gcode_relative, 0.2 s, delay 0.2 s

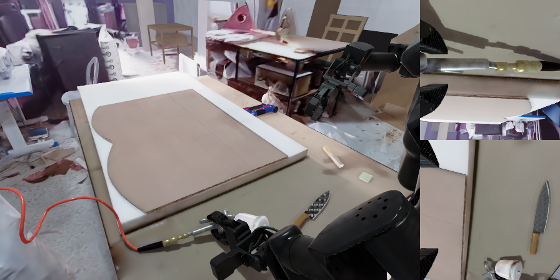R 354 -133 253, 24 51 -83, 6 84 53, 105. L 445 396 55, 87 -22 -43, 42 -10 90, 44. Camera 129 820 716, 52 -67 -53, -79 -61 0

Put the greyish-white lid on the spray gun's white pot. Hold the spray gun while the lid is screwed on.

T1 G91 G1 X0.0 Y0.0 Z0.0 A0.0 B0.0 C0.0 S105.0
T2 G91 G1 X-28.6 Y6.6 Z20.2 A0.0 B0.0 C0.0 S44.7
